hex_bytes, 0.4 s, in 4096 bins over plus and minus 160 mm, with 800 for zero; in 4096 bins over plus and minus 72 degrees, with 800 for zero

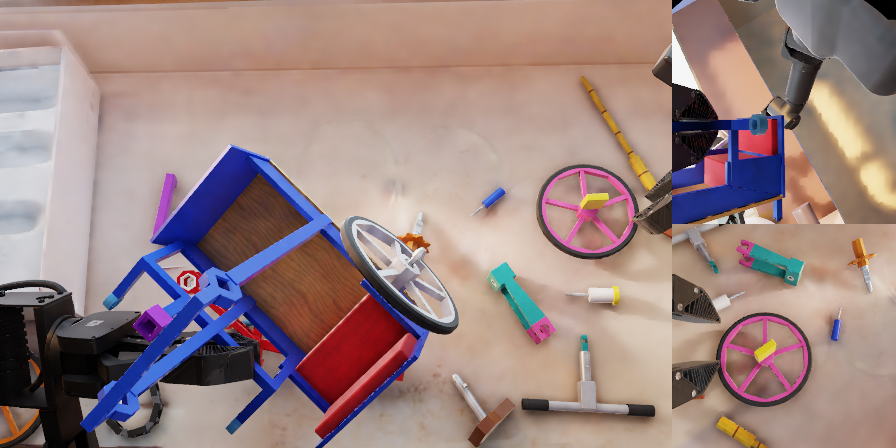R 319 803 291, -31 95 -9, 56 26 79, 36. L -112 597 89, 98 -19 -9, 21 85 48, 10. Camera 909, -6 94 33, 100 6 0

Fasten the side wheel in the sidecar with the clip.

525A6C9A76A16E9795A5A8177FD7FB8097FC7F3FFF
